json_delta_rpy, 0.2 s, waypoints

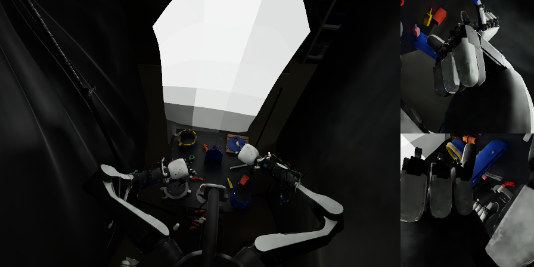R 485 -174 101, 3 28 -96, -50 -83 -26, 73, tips 36 120 70, 39 22 78, 22 74 4, 36 74 -10, 49 73 -28. L 339 118 94, -9 -56 -83, 57 -71 42, 37, tips 25 -101 84, 23 -37 86, 23 -73 23, 40 -70 12, 57 -68 2. Camera -108 38 1168, 56 4 -83, 11 -99 3

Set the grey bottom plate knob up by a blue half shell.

{"right": {"position": {"x": -2.2, "y": 5.6, "z": -0.2}, "rotation": {"roll": 0.5, "pitch": 0.4, "yaw": 0.6}, "grip": 0.74, "thumb": {"thumb_x": -0.1, "thumb_y": 0.4, "thumb_z": 0.0}, "index": {"index_x": -0.1, "index_y": -0.4, "index_z": 0.0}}, "left": {"position": {"x": -7.9, "y": -12.9, "z": -0.9}, "rotation": {"roll": 5.3, "pitch": -12.1, "yaw": -12.1}, "grip": 0.36}}
